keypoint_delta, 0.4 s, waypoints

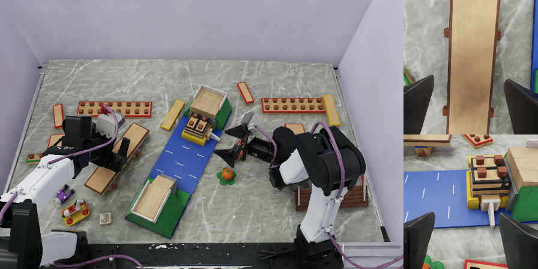R 91 885 521, -89 9 45, 46 1 89, 78. L -241 895 478, 32 74 59, 89 -3 -45, 86. Camera 974, 3 85 52, 100 -3 0

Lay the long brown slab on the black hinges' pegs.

R500500500500500500500499500 L499503500508495498503494508
